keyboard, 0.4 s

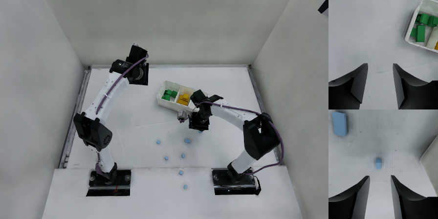R 195 897 433, -20 98 2, 1 -2 100, 35. L -125 698 586, 0 77 64, 100 5 -7, 44. Camera 963, 0 86 52, 100 0 0

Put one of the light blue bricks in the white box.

R> d15 f26 s13 k3 e3 l4
